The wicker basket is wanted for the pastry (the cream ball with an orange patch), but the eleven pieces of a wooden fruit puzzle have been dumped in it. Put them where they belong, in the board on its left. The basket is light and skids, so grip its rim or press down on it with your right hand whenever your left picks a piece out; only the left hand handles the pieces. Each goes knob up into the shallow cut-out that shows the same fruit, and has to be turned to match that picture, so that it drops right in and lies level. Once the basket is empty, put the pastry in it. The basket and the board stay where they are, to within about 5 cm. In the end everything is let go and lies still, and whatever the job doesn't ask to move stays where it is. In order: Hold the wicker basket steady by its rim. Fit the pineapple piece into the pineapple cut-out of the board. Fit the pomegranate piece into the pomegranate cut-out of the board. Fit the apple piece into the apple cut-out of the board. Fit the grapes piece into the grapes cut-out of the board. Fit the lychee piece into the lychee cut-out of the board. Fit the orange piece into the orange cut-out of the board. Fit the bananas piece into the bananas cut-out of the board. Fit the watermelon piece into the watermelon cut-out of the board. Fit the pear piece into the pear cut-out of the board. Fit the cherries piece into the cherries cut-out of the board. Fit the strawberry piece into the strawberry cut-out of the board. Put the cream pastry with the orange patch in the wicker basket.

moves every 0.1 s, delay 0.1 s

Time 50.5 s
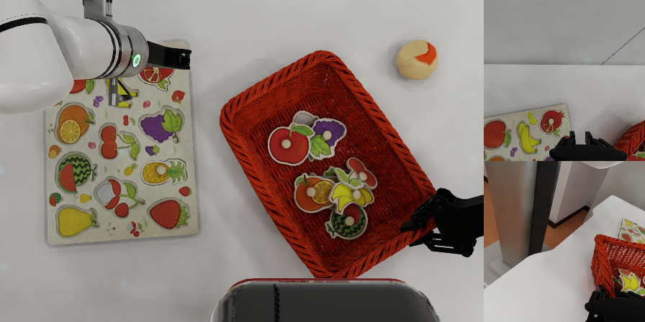C581 R550696259428567481450469581014e619614230 L474687316520595524598481492021e417580271

L514492491498484499500
L515493490498484499500
L515494490498484498500
L516495489498484498500e511510506
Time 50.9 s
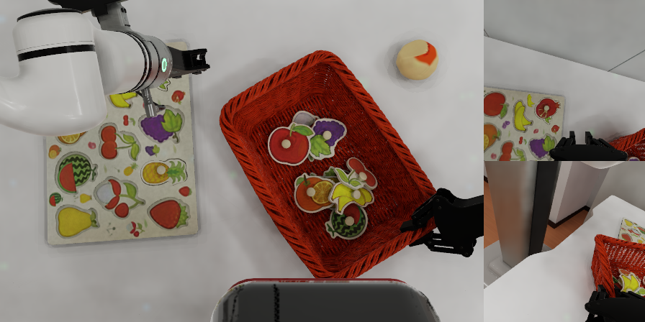C581 R550696259428567481450469581014e619614230 L480684312517595525596478519021e421581273

L515496489498483499500
L516498488498483498500
L516498488499484498500
L516499488499484498500
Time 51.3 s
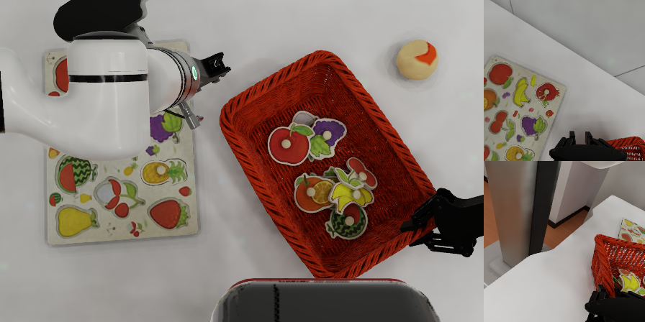C581 R550696259428567481450469581014e619614230 L485683307513596526586476545021e427585276

L517499488499483498500
L517499489499483498500
L518500488499484498500
L517501489499483497500
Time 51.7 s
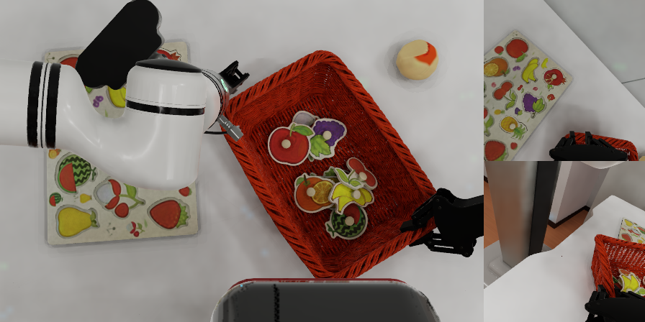C581 R550696259428567481450469581014e619614230 L492683303509596527570475567021e435589278

L517502488499483497500
L516503488500483498500
L517503488500483498500
L518504488500484497500
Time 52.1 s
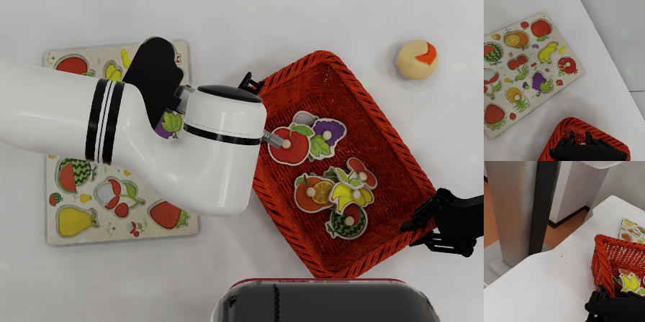C581 R550696259428567481450469581014e619614230 L498684298505596528548473584021e445594279

L517504489500483497500e524518497
L516506489500483497500e524519495
L515508488500483497500
L516508488500483497500
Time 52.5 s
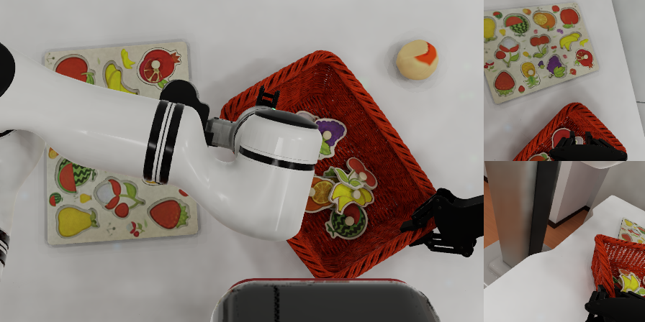C581 R550696259428567481450469581014e619614230 L503687294502596529522471593021e454600277

L516508490501483497500
L515510490501483497500
L513511491501484498500
L509507494500491499500
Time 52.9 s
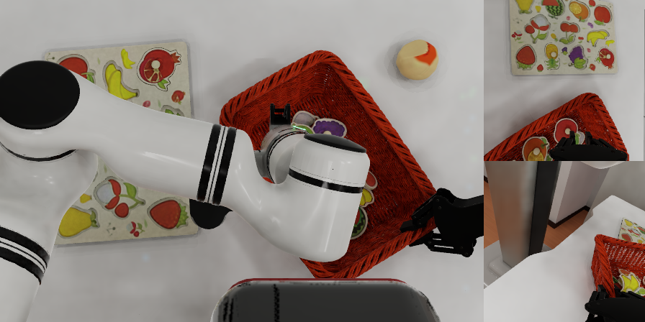C581 R550696259428567481450469581014e619614230 L509691290498595530495470595021e462605275

L506507497500496499500
L504508500501496499500
L504509499501496499500
L503508498500497499500e506496500
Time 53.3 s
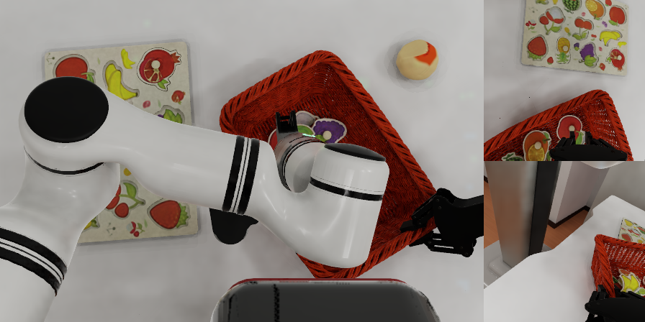C581 R550696259428567481450469581014e619614230 L511694290498595530489469595021e466607273

L502508499500498500500e506494501
L503505501501498500500
L503505500501497499500
L503505499
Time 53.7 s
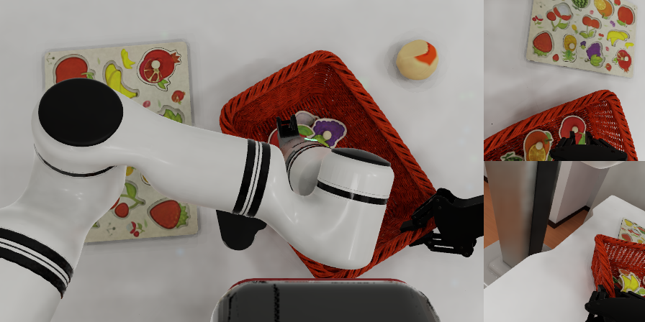C581 R550696259428567481450469581014e619614230 L511696289497595530485470594021e468607273

L501503501
Le503494502
Le503494502
L501498502
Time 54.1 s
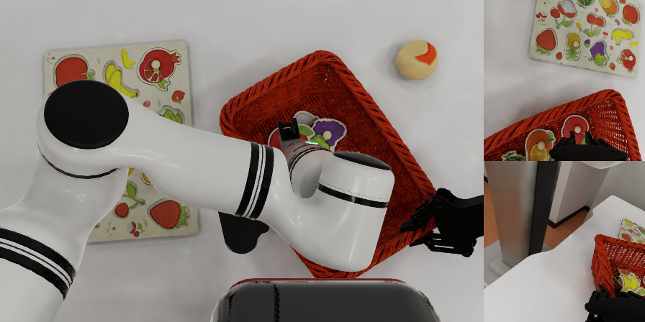C581 R550696259428567481450469581014e619614230 L512697289497595530484470594021e468607272

L500499502
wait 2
L500502502
L500505502
L500507502
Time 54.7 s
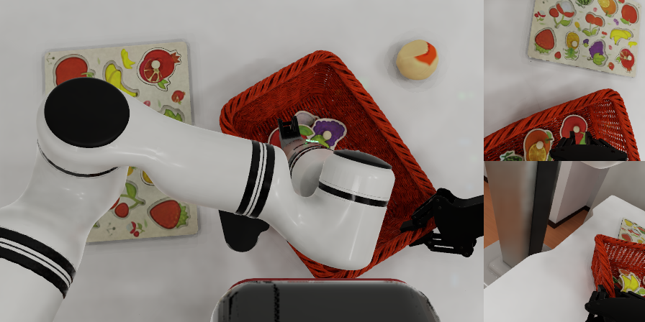C581 R550696259428567481450469581014e619614230 L512698290497595531484469594021e469606273

L500508500500499500500
L500508500e505496500
L501506499e505494501
L501504501
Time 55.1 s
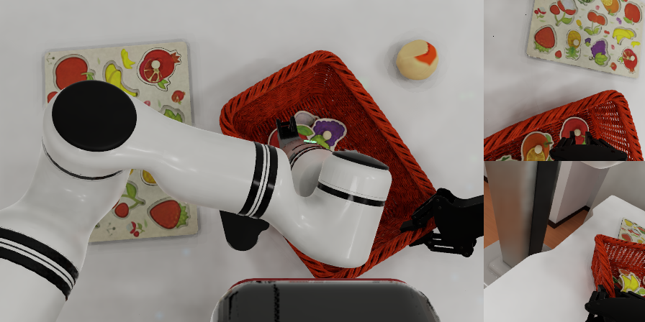C581 R550696259428567481450469581014e619614230 L512701290497595531483469594021e469606272

L500505502
L500507502501500500500
L500508501
L500508500e505497499
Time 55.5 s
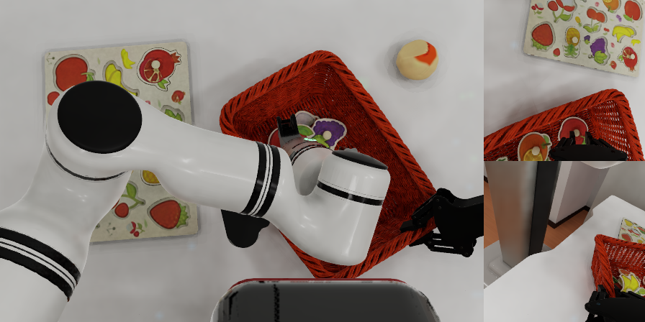C581 R550696259428567481450469581014e619614230 L511703291497595532483468593021e470606272

L500506499e506495500
L501504501
L500505502
L500506501
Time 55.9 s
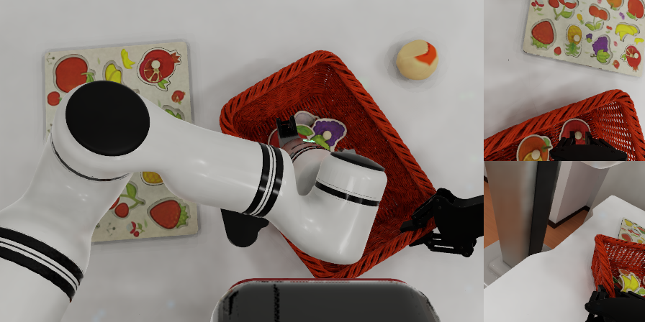C581 R550696259428567481450469581014e619614230 L511705292497595532483468593021e471605272

L500507500
L500506500
L500505500e506496500
L500505499500500501493e506495500
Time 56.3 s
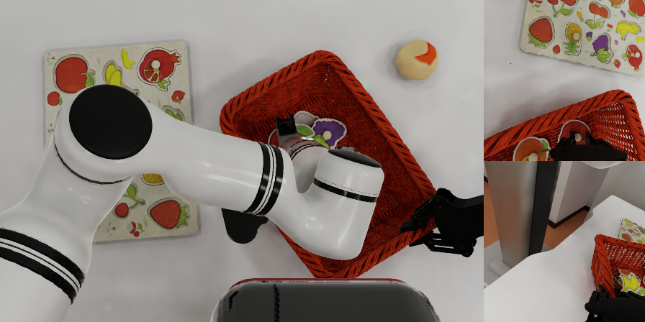C581 R550696259428567481450469581014e619614230 L511707292497595532483468593021e471606272

L501502501500500500493
L501502499500500500489
L500501498499500500491
L500501499500500500492
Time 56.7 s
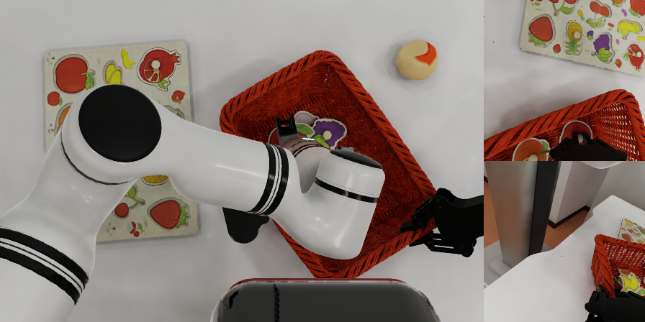C581 R550696259428567481450469581014e619614230 L511708293496595532483467593012e473605272

L500501499500500500495
L500501499500500500495
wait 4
L500499499
L500496499
L500490499
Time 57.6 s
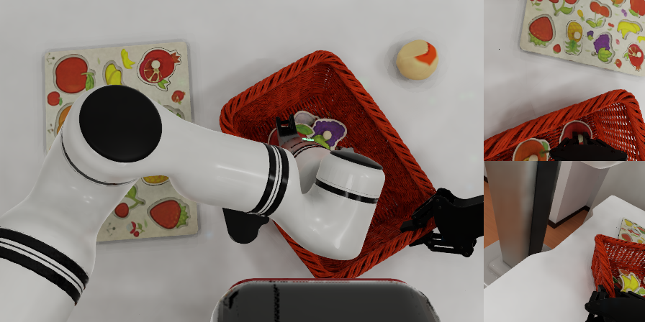C581 R550696259428567481450469581014e619614230 L511708292496595532483468593012e472604272

L500484502
L499477504500503501490
L498471504500505502490
L492463507500509504490
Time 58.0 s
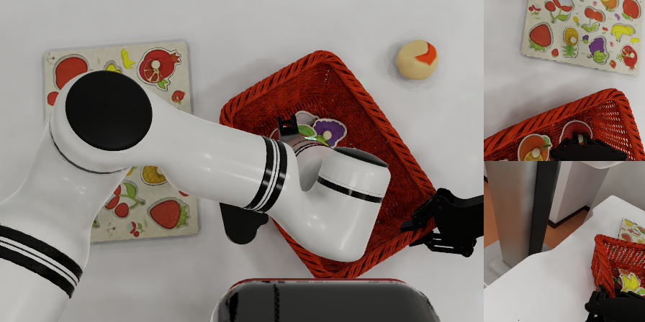C581 R550696259428567481450469581014e619614230 L511700292496595531488469594012e470599274

L487459509499513505490
L475459515499515506490
L466461518499516506490
L463472519500513505490
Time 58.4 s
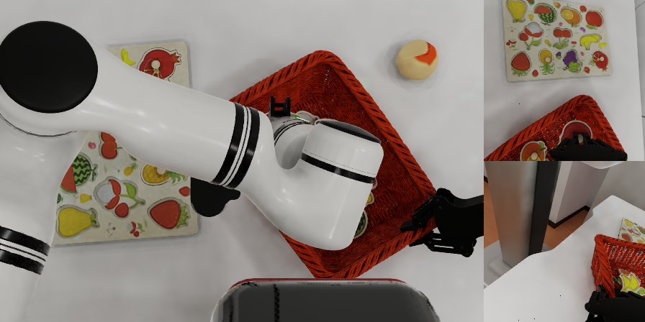C581 R550696259428567481450469581014e619614230 L503684294496596529514472595012e463589279

L464482518500510504490
L467488514499509504490
L467492515499510504490
L465496515499511504490
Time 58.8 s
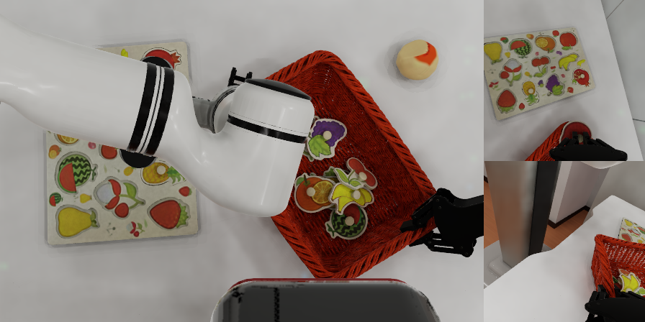C581 R550696259428567481450469581014e619614230 L490679300494596528532475591012e449582280

L465498515499509503490e464497496
L466500515499509503490e464499494
L465503515499510503490
L466504514499510503490
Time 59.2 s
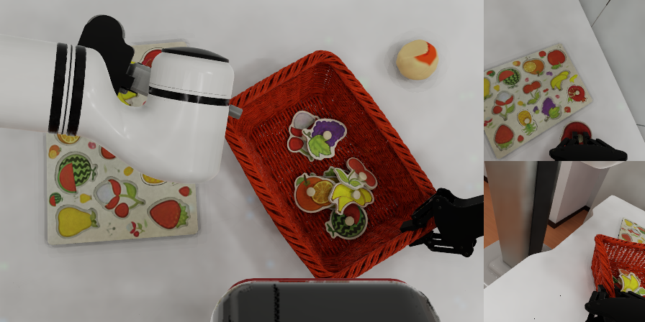C581 R550696259428567481450469581014e619614230 L476680305494596527548479585012e436580279

L466506514499510503490
L466508514499511504490
L466508513499510504490
L468509513499509503490
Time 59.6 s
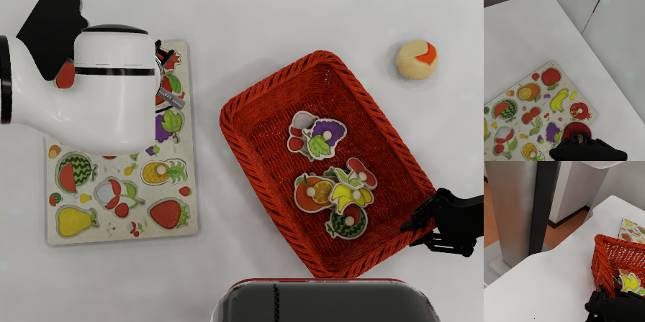C581 R550696259428567481450469581014e619614230 L463683310493596526563484576012e426579275

L467511513499510503490
L468512513499510503490
L469514512498510503490
L470516512498510503490
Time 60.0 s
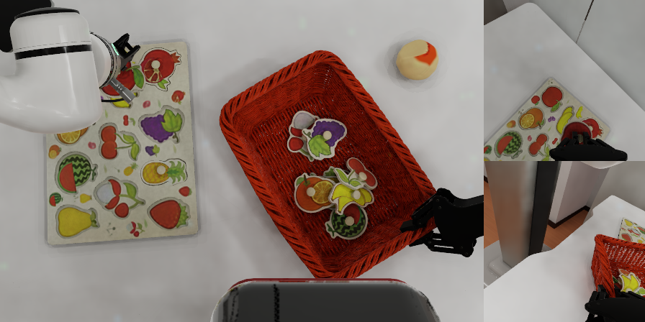C581 R550696259428567481450469581014e619614230 L451689315493597525576489564012e419580272

L471516510499509503490e486511491
L473519510499510503490e488514492
L473522509498511503490
L477521507498510503490
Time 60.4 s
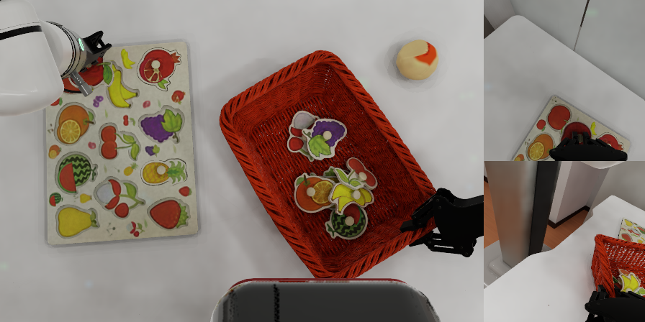C581 R550696259428567481450469581014e619614230 L439696320491597524586495550012e415584269

L488513504499505501490
L494513502499503500490
L494515502499503500490
L493515501499502501490
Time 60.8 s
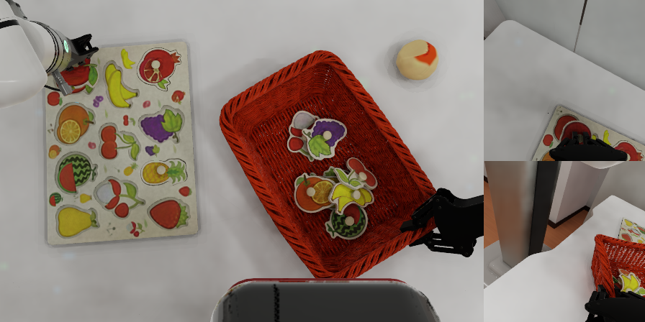C581 R550696259428567481450469581014e619614230 L435702322491597523590498544011e414587269

L496512501
L498510501500502500490
L497508500
L497507500500501500490
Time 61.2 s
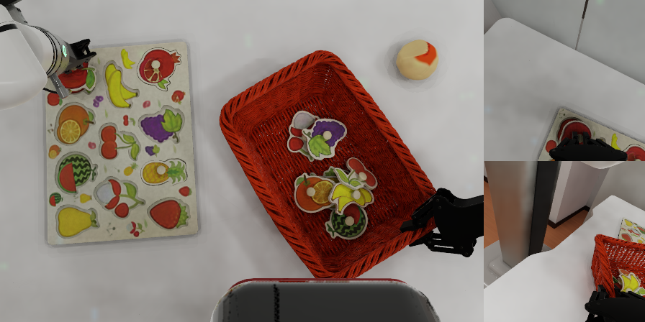C581 R550696259428567481450469581014e619614230 L433707322491597523591498542011e415590269

L497506501500501500490
L497507501499502501490
L497507501
L500504500
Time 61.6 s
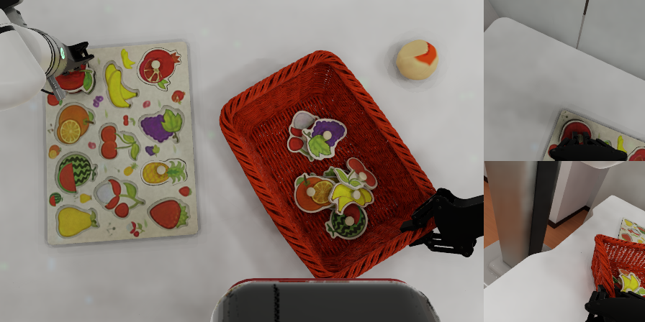C581 R550696259428567481450469581014e619614230 L432709322491597522592500540011e415592269

hold
hold
hold
L500500500501500499490
hold
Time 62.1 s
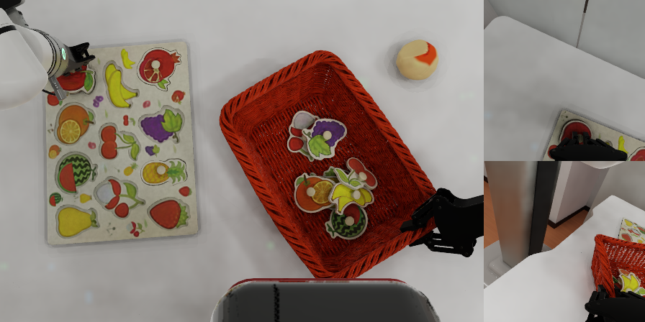C581 R550696259428567481450469581014e619614230 L432710322491597523592499540011e415593269

L498500501502500499490
hold
L499501500502500499490
hold
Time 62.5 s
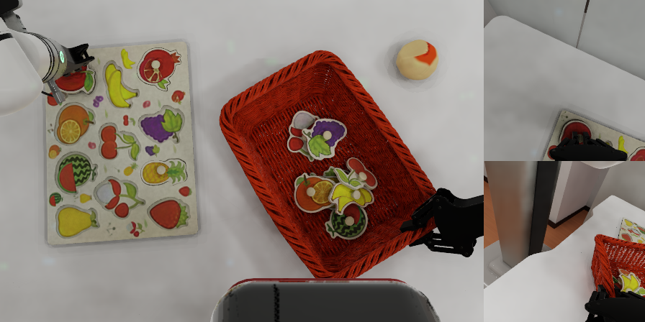C581 R550696259428567481450469581014e619614230 L432710322492597525592497540011e414593268

L500501500502500499490
L500501500
L500501499502500499490
L500501500
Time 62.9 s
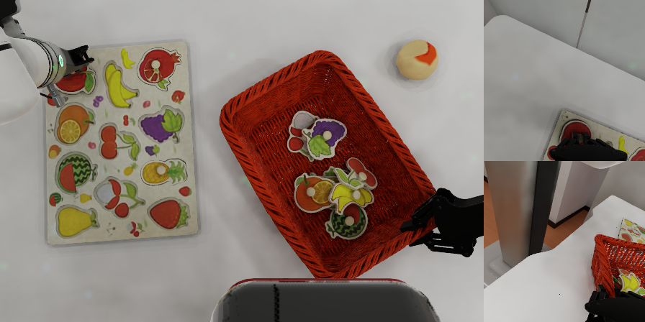C581 R550696259428567481450469581014e619614230 L432710322493596527591495540011e413593267

hold
hold
hold
hold
hold
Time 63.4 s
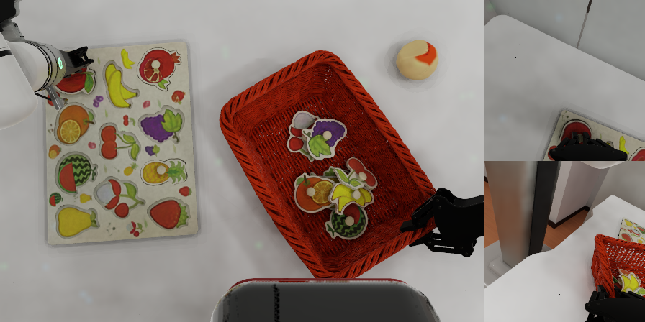C581 R550696259428567481450469581014e619614230 L432711322493596527591495540011e413594266

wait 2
L500501501
hold
L500502500
L501502499
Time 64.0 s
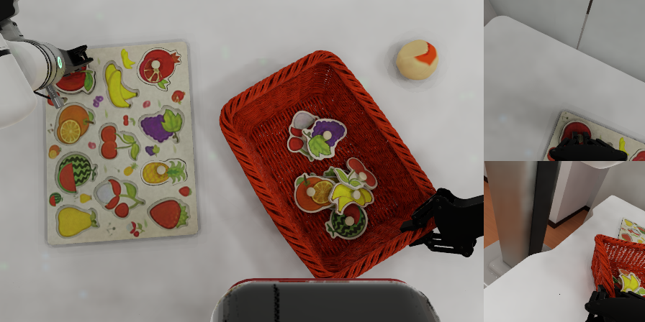C581 R550696259428567481450469581014e619614230 L432711323494596528591494540011e413594266

L500502499
L500502500
L500502500
hold
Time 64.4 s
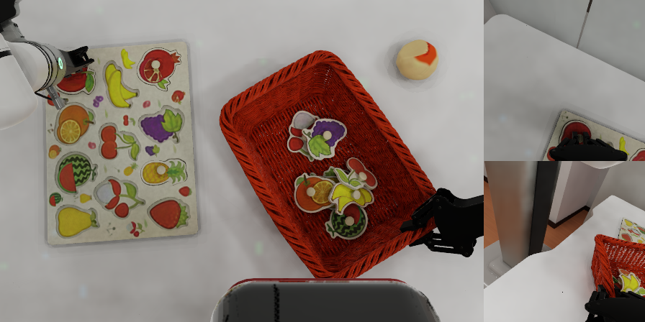C581 R550696259428567481450469581014e619614230 L432711322494596528591494540011e413594266

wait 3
L500501500500500500514
L500500500500499500510
L500500500500500500507
hold
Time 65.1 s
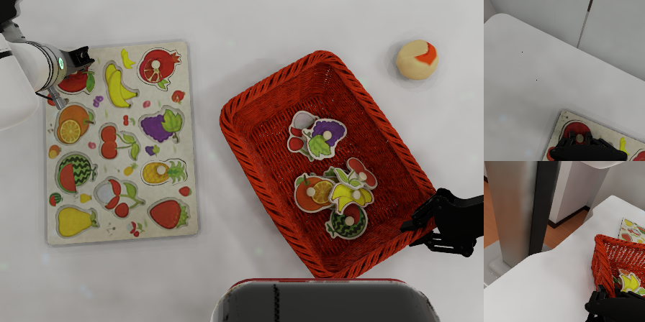C581 R550696259428567481450469581014e619614230 L432712322493596528591495540021e413594266

hold
hold
L500494500
L500488500
L504481500501502501500
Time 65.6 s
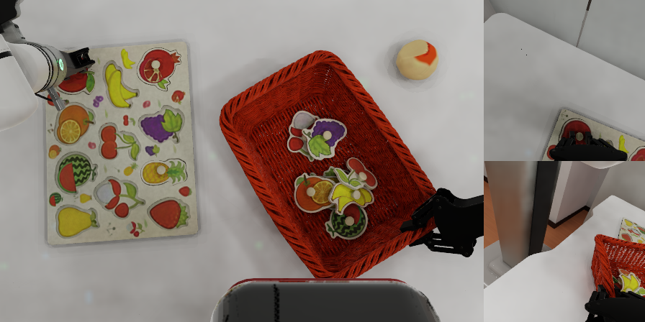C581 R550696259428567481450469581014e619614230 L432710321494596527591495540021e412593266

L509476499501505501500
L519476497500511503500
L523476497499515504500
L530479494499517504500
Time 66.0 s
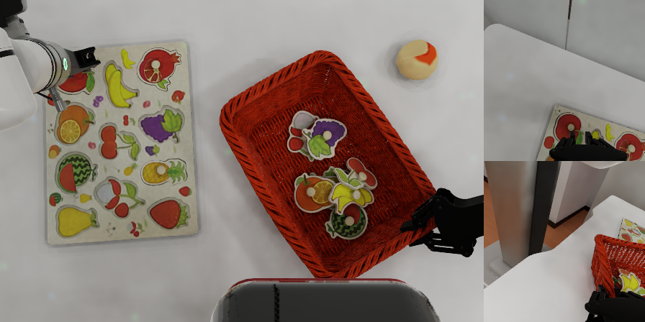C581 R550696259428567481450469581014e619614230 L440701319495596527596498527021e412587267

L529480493499515504500
L521487496500511503500
L521488497500511503500
L525487493499514504500
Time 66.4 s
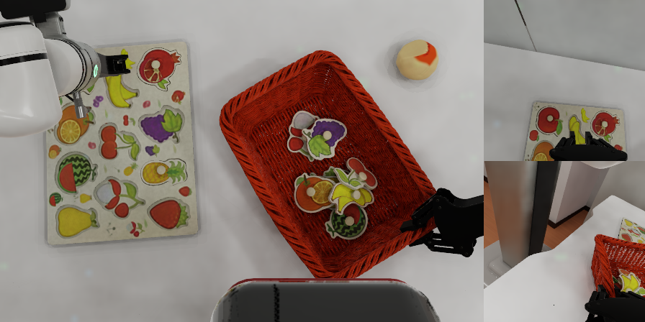C581 R550696259428567481450469581014e619614230 L449696316495596527600503509021e416582270

L525489494500511502500
L524490494500511503500
L528489493499514504500
L526491494499512502500
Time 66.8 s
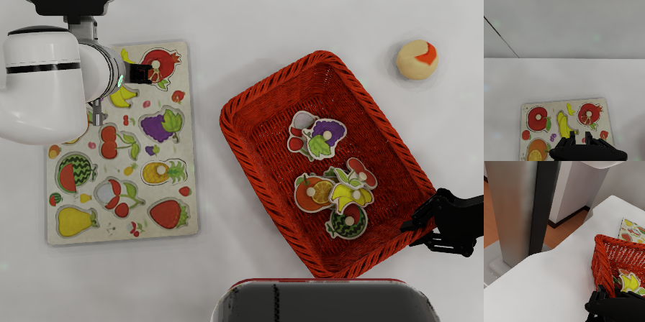C581 R550696259428567481450469581014e619614230 L460691313496596526599507491021e421579273

L525492493499511502500
L529490492499514504500
L527492493500512502500
L527492493500512502500e514501506
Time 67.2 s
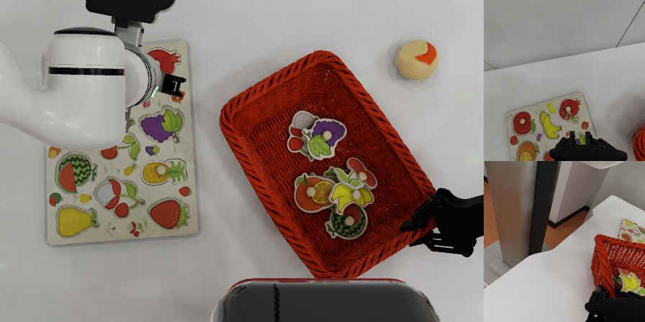C581 R550696259428567481450469581014e619614230 L470688309497597526596510474021e428577276

L529492492499514504500
L527494493499511502500
L526494493499511502500
L530493492499514503500
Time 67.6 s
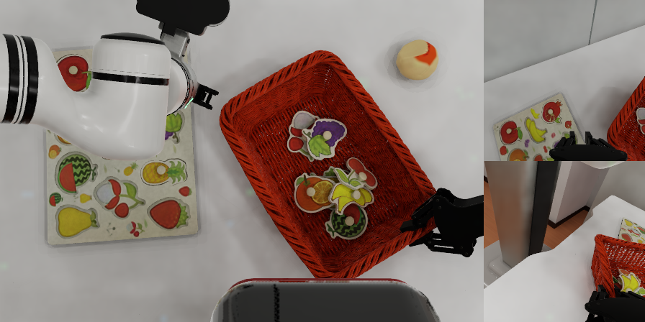C581 R550696259428567481450469581014e619614230 L479686306496597525590514459021e435576278

L528494493500511502500
L526496492500511502500
L530495491499514503500
L527496492499511502500
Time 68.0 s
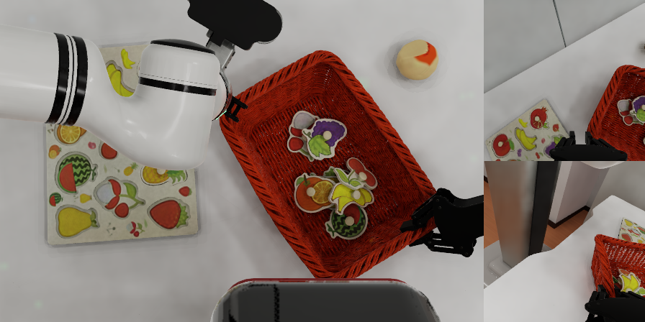C581 R550696259428567481450469581014e619614230 L490684303497597524580517442021e443576280

L527497493500511502500
L531497491500514503500
L527497492499511502500
L526499491499512502500e520507500
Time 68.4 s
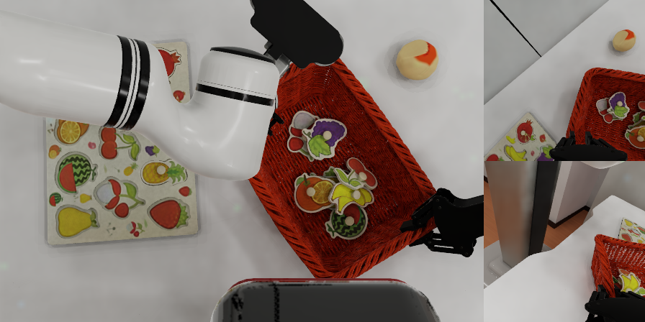C581 R550696259428567481450469581014e619614230 L501683300499597524569518430021e452576280

L530501491500514503500e524510499
L527501491500511502500
L526504491499511503500
L531505492499514503500
